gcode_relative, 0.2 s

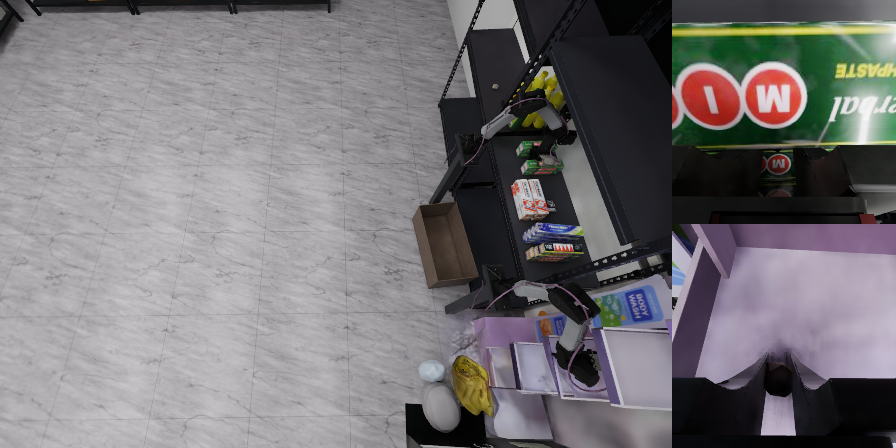R 282 -714 39, 93 3 -37, 2 -100 -2, 20. L 335 311 23, -1 -30 -95, -100 2 0, 26. Camera -775 -710 1487, 0 40 -92, 100 -1 0

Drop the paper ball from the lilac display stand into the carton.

T1 G91 G1 X-12.4 Y-1.2 Z21.3 A-0.5 B-0.7 C0.1 S14.5
T2 G91 G1 X-2.8 Y0.5 Z23.2 A0.1 B0.4 C0.0 S20.8
